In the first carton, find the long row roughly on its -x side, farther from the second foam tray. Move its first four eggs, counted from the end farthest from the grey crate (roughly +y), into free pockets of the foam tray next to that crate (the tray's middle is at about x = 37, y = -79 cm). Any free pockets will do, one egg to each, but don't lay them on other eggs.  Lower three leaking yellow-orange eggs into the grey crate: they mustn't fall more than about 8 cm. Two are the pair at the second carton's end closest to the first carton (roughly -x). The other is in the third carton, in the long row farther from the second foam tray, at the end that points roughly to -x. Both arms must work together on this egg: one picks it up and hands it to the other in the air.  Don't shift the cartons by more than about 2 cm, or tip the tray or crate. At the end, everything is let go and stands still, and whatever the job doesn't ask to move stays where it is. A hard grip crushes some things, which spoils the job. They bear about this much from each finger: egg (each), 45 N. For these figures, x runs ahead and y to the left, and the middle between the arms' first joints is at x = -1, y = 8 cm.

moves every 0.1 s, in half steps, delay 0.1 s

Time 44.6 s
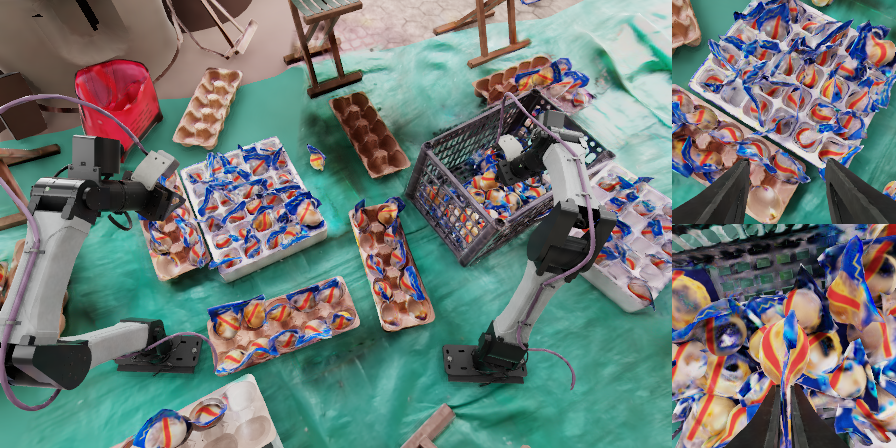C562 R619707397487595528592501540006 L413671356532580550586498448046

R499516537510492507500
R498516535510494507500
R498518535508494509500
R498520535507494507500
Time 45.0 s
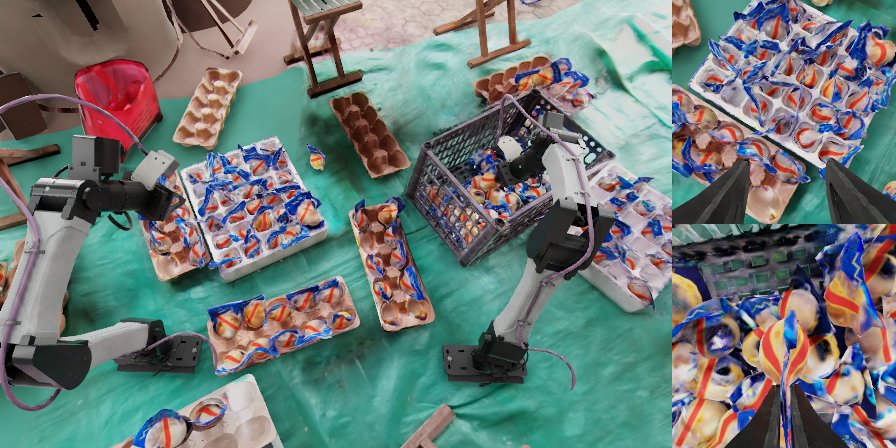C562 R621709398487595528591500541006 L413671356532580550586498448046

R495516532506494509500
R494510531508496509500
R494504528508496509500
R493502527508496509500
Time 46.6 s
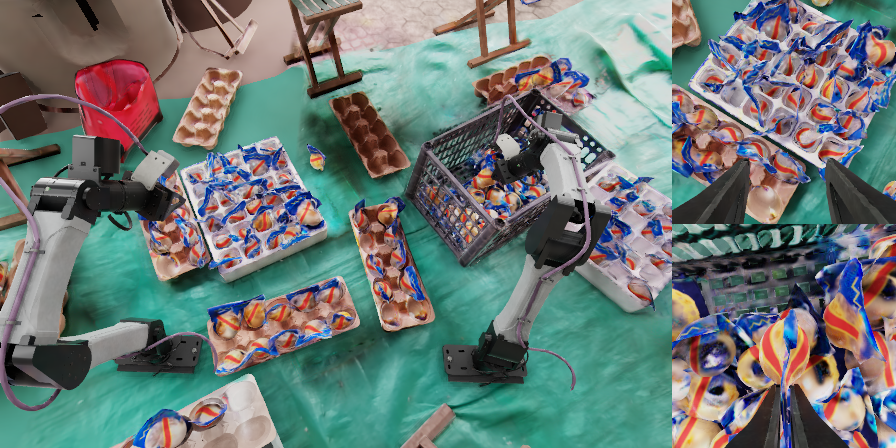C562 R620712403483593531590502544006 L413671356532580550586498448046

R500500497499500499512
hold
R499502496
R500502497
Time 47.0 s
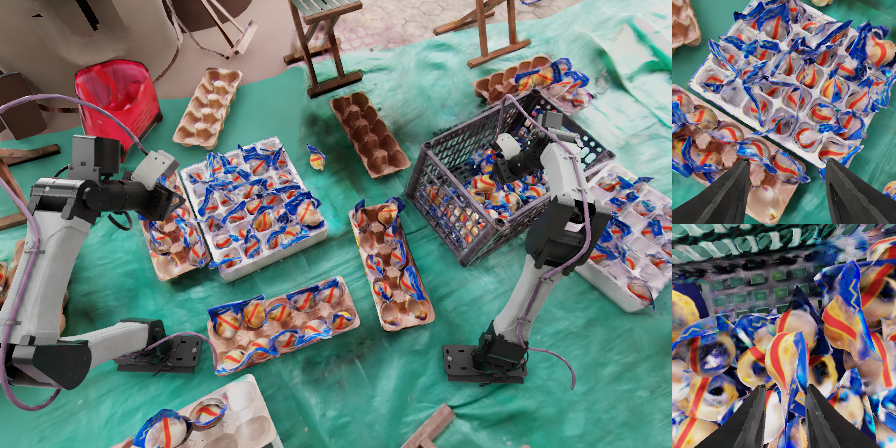C562 R620711403483593532590502544024 L413671356532580550586498448046

R494468491504500501500
R489434486510498502500
R476396473525498506512
R465360461541496508512
R451348447549494511514
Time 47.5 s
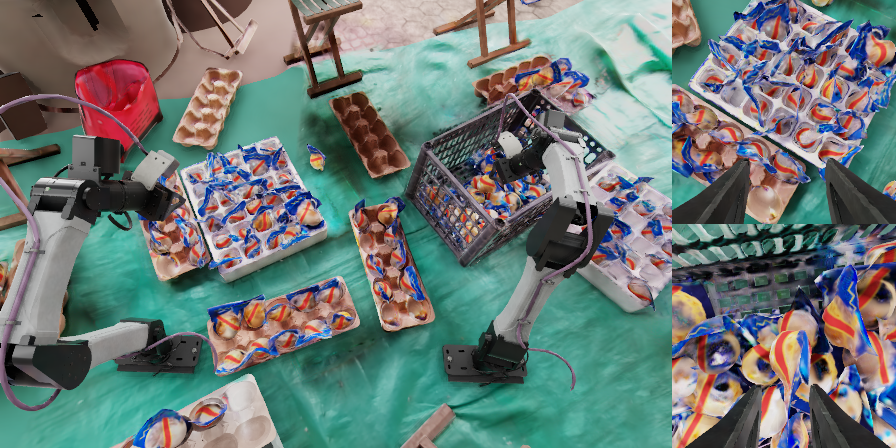C562 R619706401482592535590501544032 L413671356532580550586498448046

R445352453555492513508
R434378452547488511509
R426400449534486509506
R421420451521484505505
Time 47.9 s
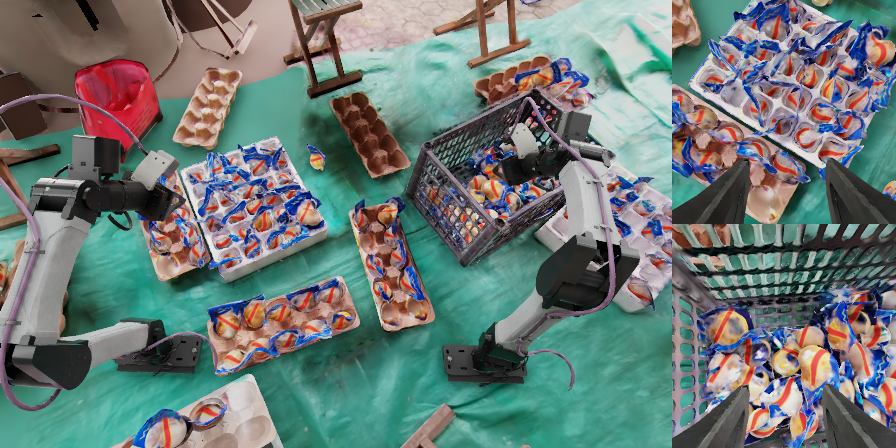C562 R612685391477581554588493547046 L413671356532580550586498448046

R419434451513482502500
R421448451504482499500
R426464441496482496500
R426470435493480493500
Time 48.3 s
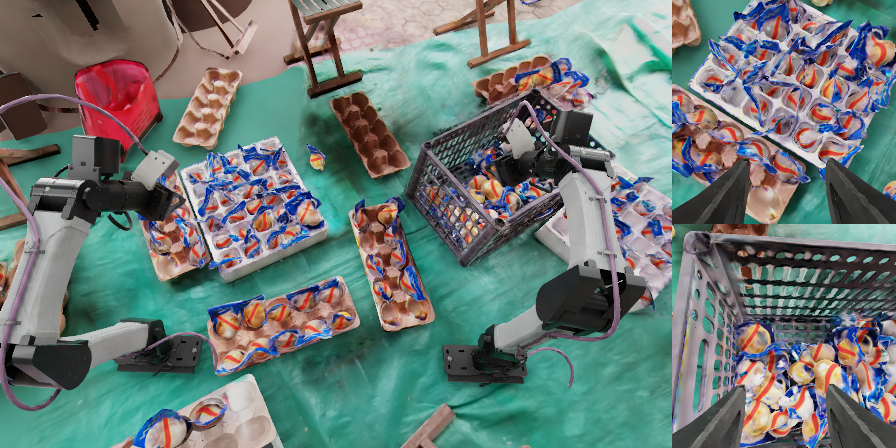C562 R601674385472577558583489554049 L413671356532580550586498448046

R432466435493482490500
R432468433496480487500
R434476430497480486500
R436488428497480486500
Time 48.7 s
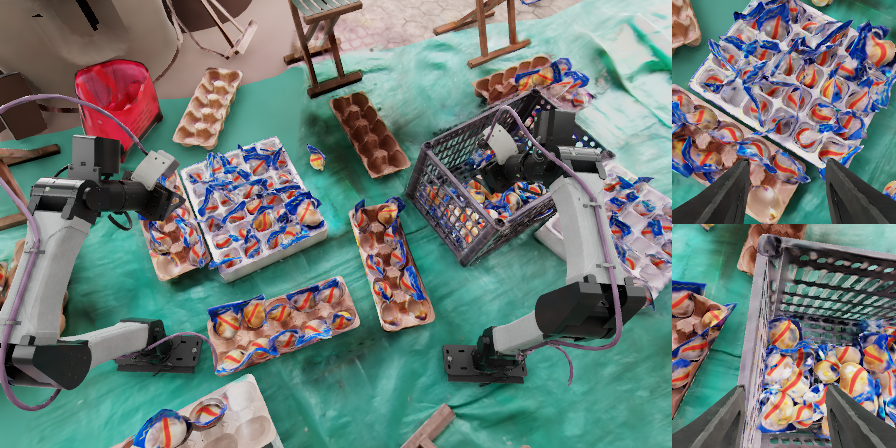C562 R590672379469580552577489563049 L413671356532580550586498448046

R439500428496480487500
R440516427494480489500
R443524430493480487500
R443526430494480489500
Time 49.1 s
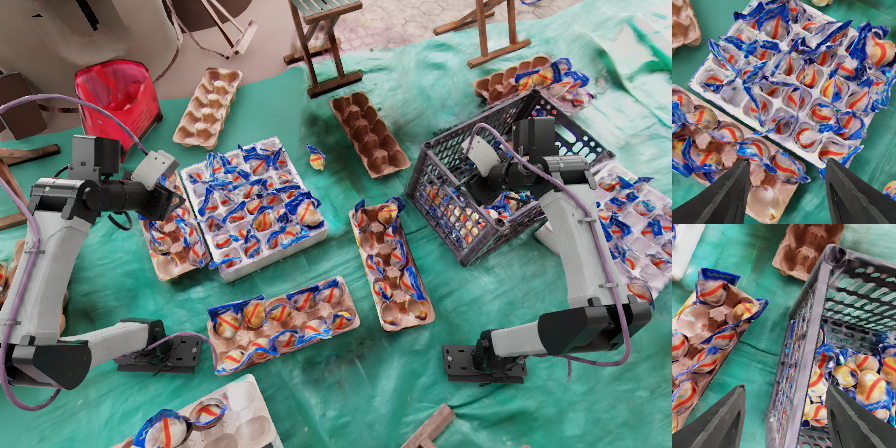C562 R577670368467582546566486574049 L413671356532580550586498448046

R443524433497480489500
R446524433499482490500
R446524436499482490500
R447524437500484492500
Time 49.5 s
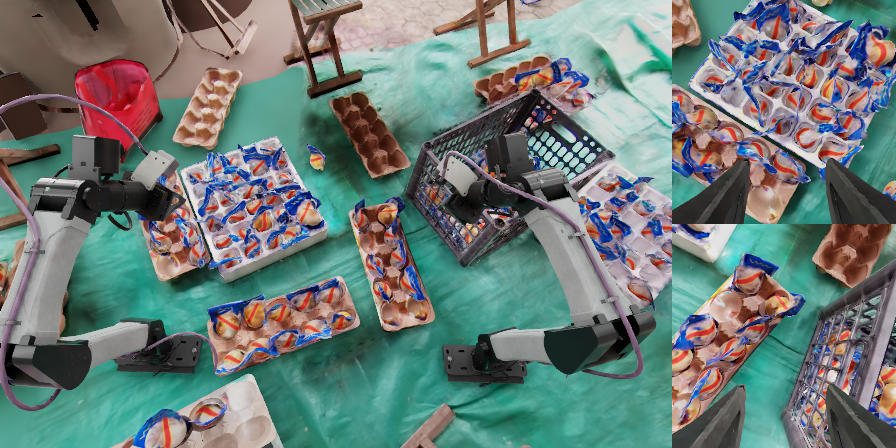C562 R566674358465585539554485583049 L413671356532580550586498448046

R448524441499486493500
R447526443500486494500
R446526444503486494500
R447526446503486494500
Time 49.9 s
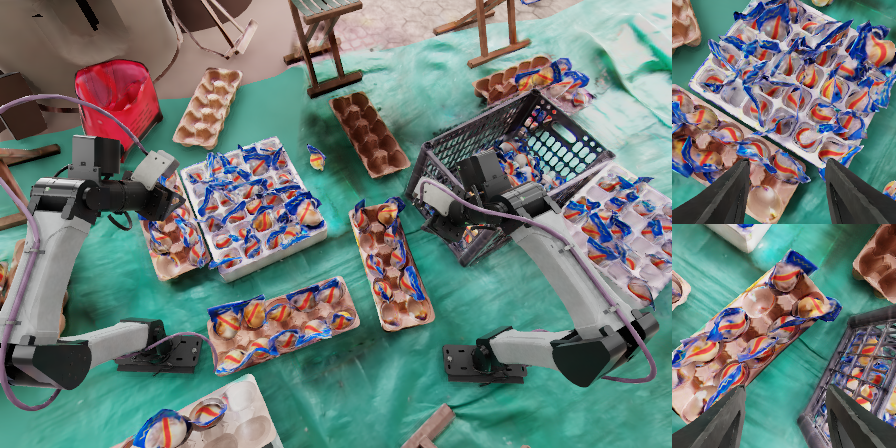C562 R557678349464587533544485588049 L413671356532580550586498448046

R447524448504486496500
R447524451504488496500
R448526453504488496500
R447526451506488497500
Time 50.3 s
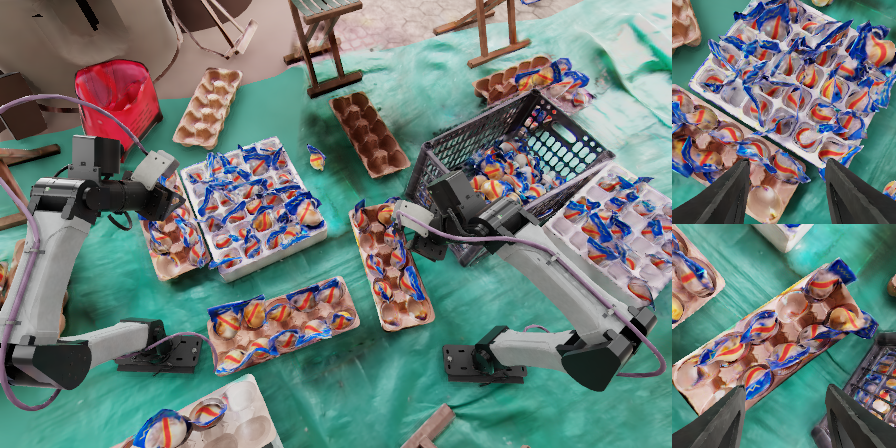C562 R546683339464589526530484594049 L413671356532580550586498448046

R445528453506488497500
R445528453504488499500
R444530454504488499500
R443534455503488497500
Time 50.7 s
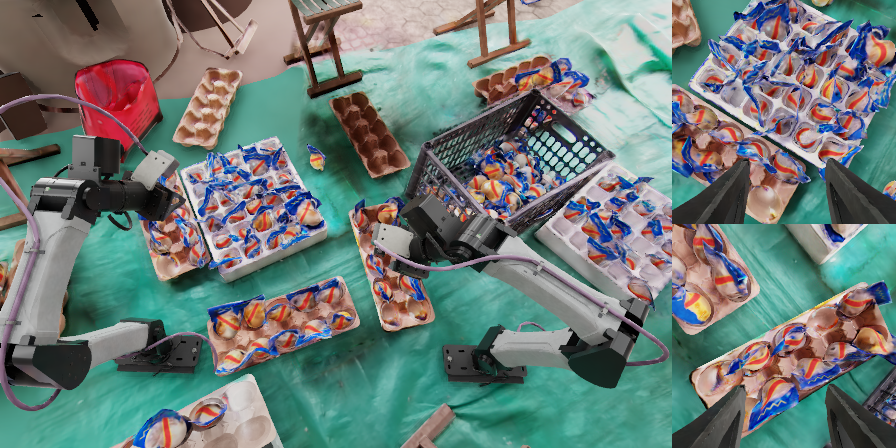C562 R536687329463590523518483597049 L413671356532580550586498448046

R443540455503488494500
R443542455503488494500
R441540454504486496500
R443538455503488497500
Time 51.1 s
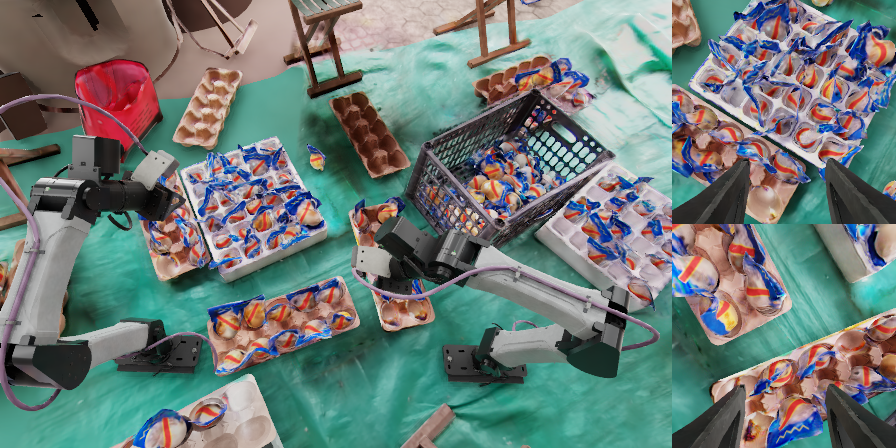C562 R526692320463591518506483598049 L413671356532580550586498448046

R441540454503486497500
R441542454503486497500
R441540454503486497500
R440538452504486499500
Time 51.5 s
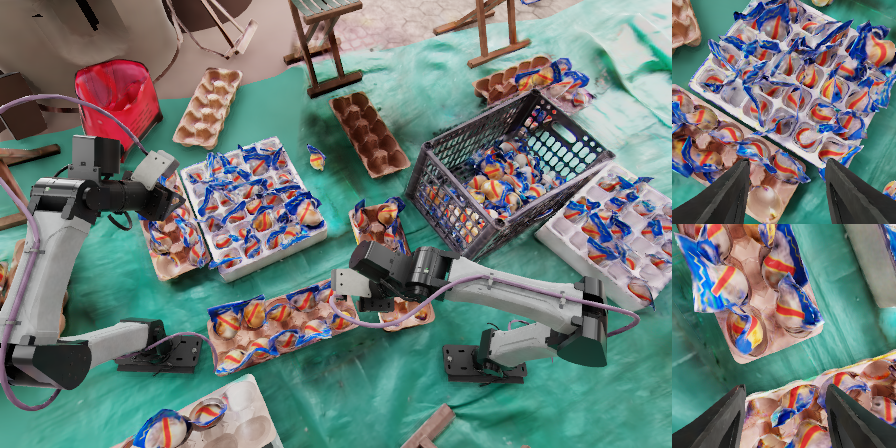C562 R517699312464592514494483598049 L413671356532580550586498448046

R438534454504486499500
R440526458506486500500
R452512474506492503500
R458506480506494506500
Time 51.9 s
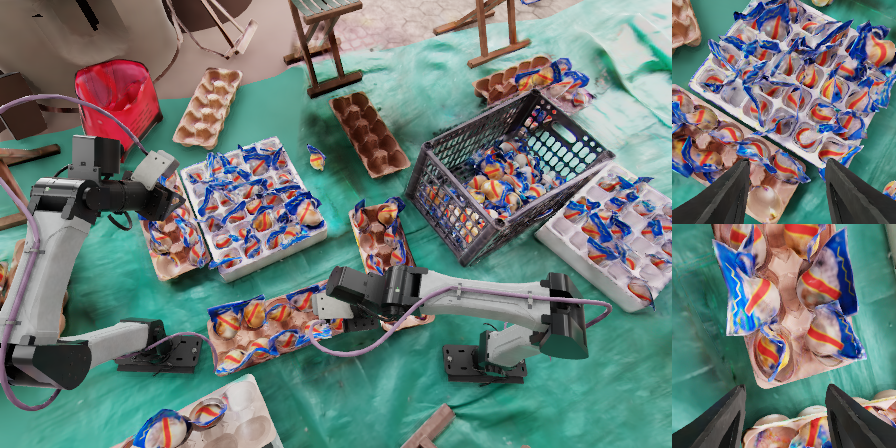C562 R509706303467594510483484597049 L413671356532580550586498448046

R462504481506496506500
R461506480504494504500
R465506481504496504500
R470504487504496504500
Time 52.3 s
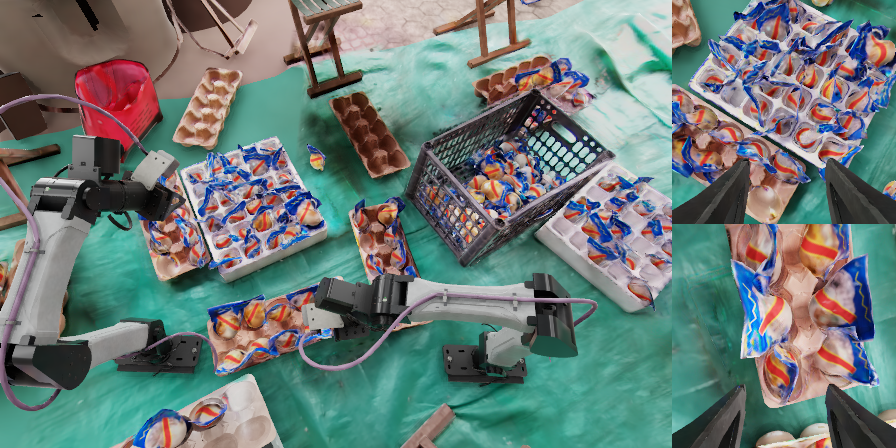C562 R504708300467594509478483596049 L413671356532580550586498448046

R475500488504498504500
R475500488504498504500
R478500488
R478502488503498503500
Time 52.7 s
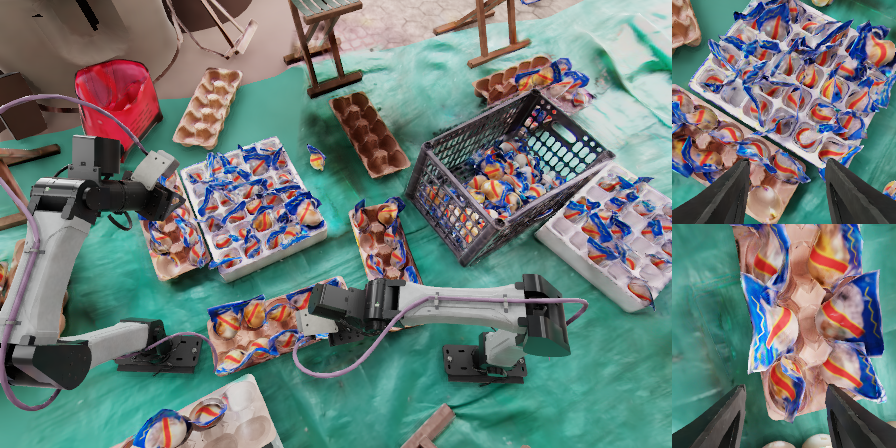C562 R501709298467594508476483596049 L413671356532580550586498448046

R480502491
R483500494
R487498496
R490496496
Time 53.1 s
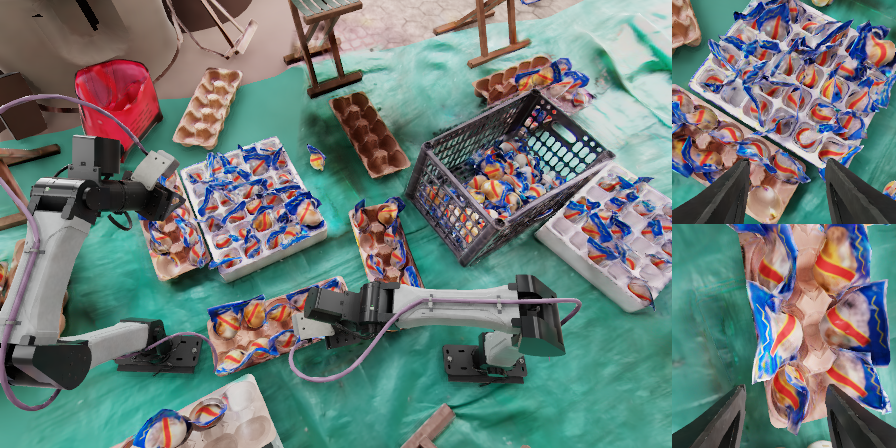C562 R499710297467594508474483595049 L413671356532580550586498448046

R490494498
R492494497
R490494498
R493496498
R494498500
hold
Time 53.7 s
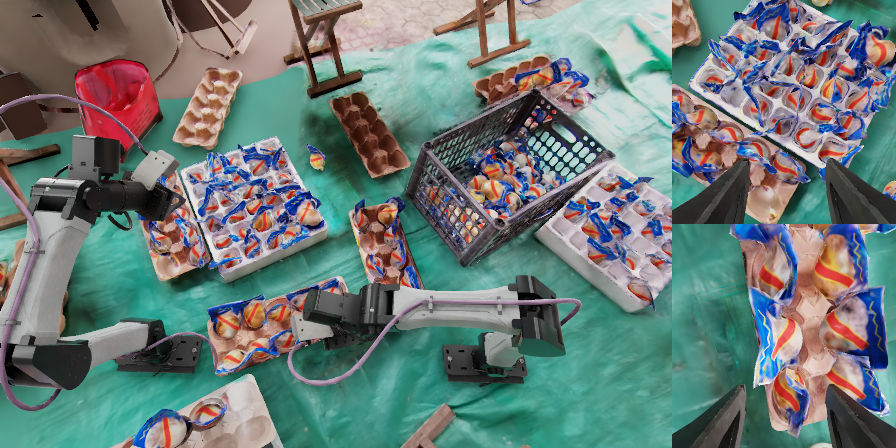C562 R498710296466594509475482595049 L413671356532580550586498448046

hold
hold
hold
R497522491511494503500
R493542482524492505500
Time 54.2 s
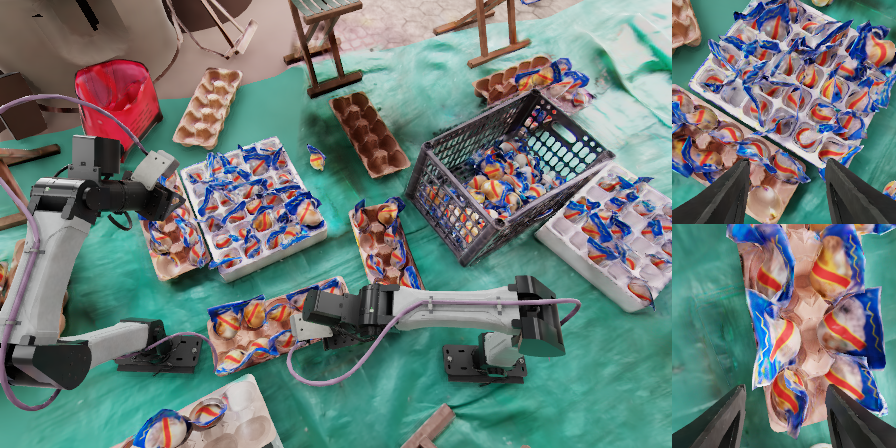C562 R498710296465593509476481595049 L413671356532580550586498448046

R490566481527490505495
R490572493527492505495
R483562508523496506500
R487538513517498506500
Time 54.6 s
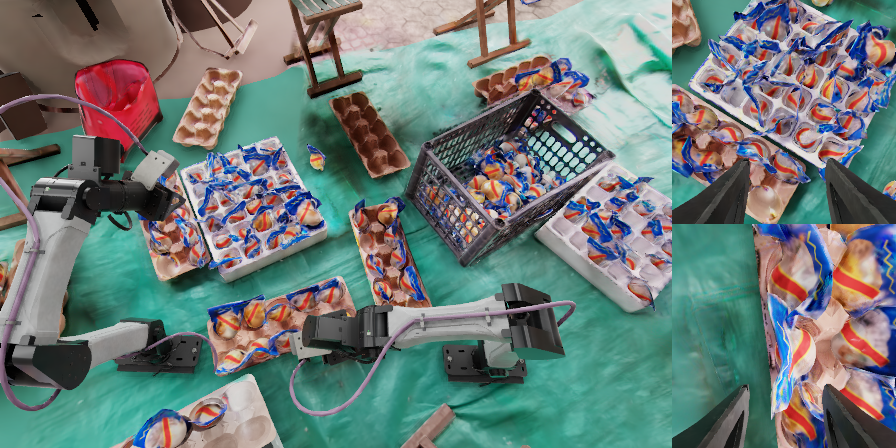C562 R497718292463591518471471591045 L413671356532580550586498448046

R487528513511498506500
R491526514507498504500
R497534514
R501538513
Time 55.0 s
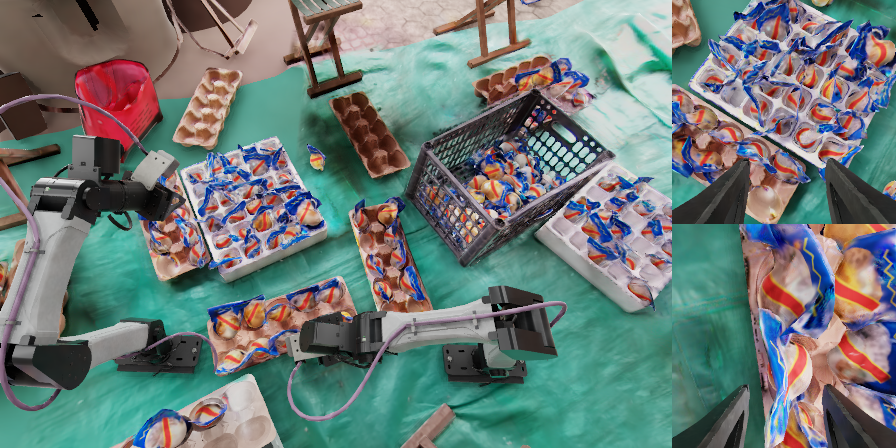C562 R494721293459589522473465590045 L413671356532580550586498448046

R503534514
R504528513
R507520516501498496495
R510514516501498496495
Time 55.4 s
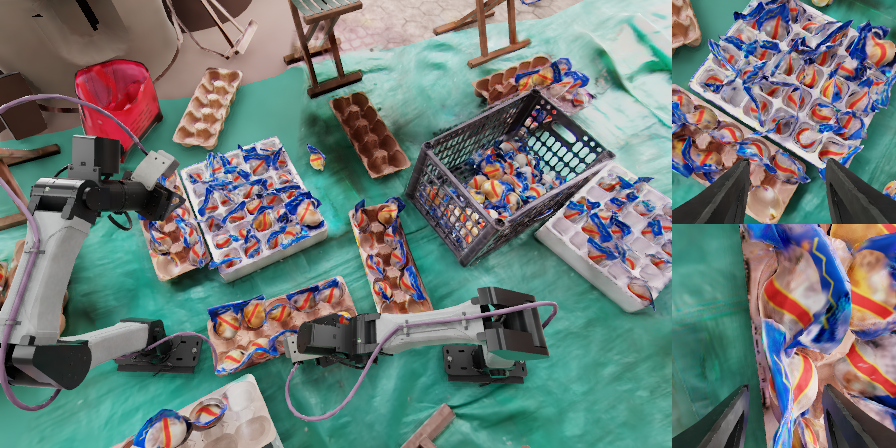C562 R492725293459588522472465589044 L413671356532580550586498448046

R511510517503498494489
R511508517501498496489
R510508516501498496489
R510508513501498496489
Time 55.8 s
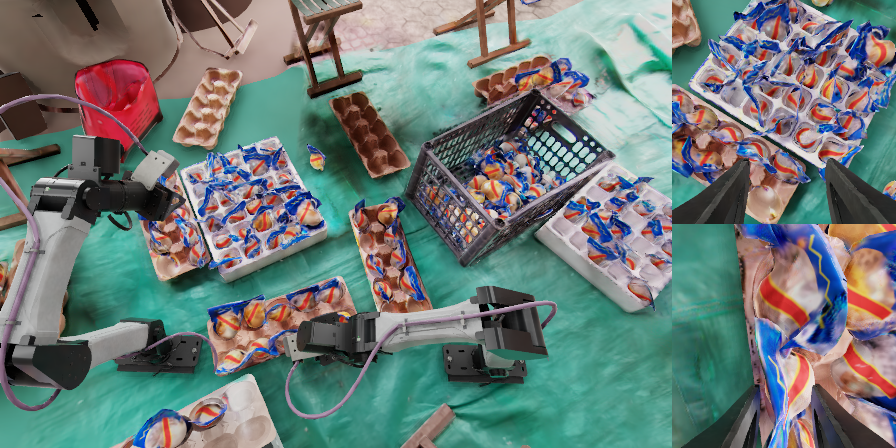C562 R492725294459588522472464589030 L413671356532580550586498448046

R510508510501498496489
R508508509501498496489
R508508509500500497490
R508508509500500497492
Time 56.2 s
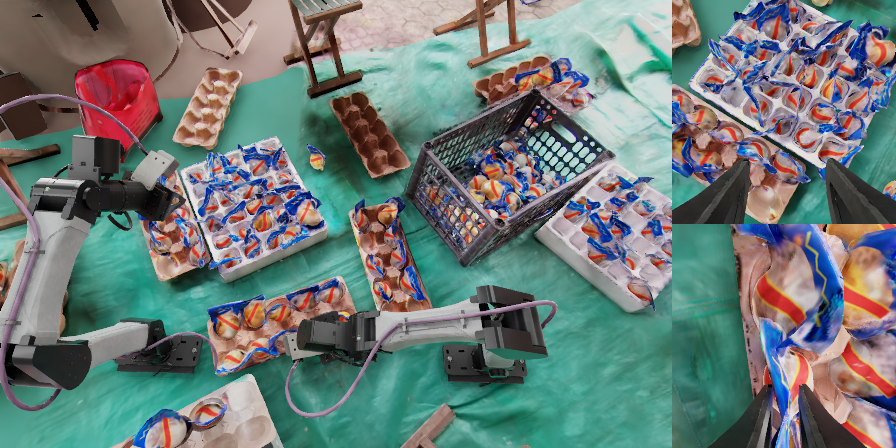C562 R492725295459588523471464589013 L413671356532580550586498448046

R510508507
R510508504
R510508504
R510508504
